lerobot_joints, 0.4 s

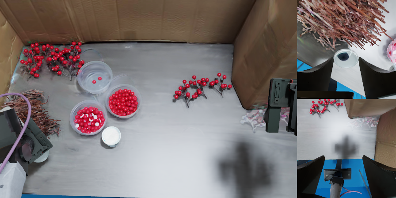R joints -12 84 118 -88 -5 -11, 271 -278 348, 59 -4 -81, -1 -100 4, 87. L joints 22 73 44 -33 -5 -17, 251 337 70, 40 25 -88, 64 -77 7, 59. Camera 62 16 883, 41 -1 -91, 2 -100 2
{"right_j1.pos": -11.7, "right_j2.pos": 83.5, "right_j3.pos": 117.9, "right_j4.pos": -88.2, "right_j5.pos": -4.7, "right_j6.pos": -10.5, "right_grip.pos": 100, "left_j1.pos": 22.3, "left_j2.pos": 73.2, "left_j3.pos": 44.0, "left_j4.pos": -32.6, "left_j5.pos": -4.7, "left_j6.pos": -17.0, "left_grip.pos": 68}

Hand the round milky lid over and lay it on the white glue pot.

{"right_j1.pos": -11.1, "right_j2.pos": 82.7, "right_j3.pos": 116.6, "right_j4.pos": -87.6, "right_j5.pos": -4.1, "right_j6.pos": -10.4, "right_grip.pos": 100, "left_j1.pos": 21.9, "left_j2.pos": 73.1, "left_j3.pos": 44.8, "left_j4.pos": -32.9, "left_j5.pos": -4.9, "left_j6.pos": -17.1, "left_grip.pos": 66}
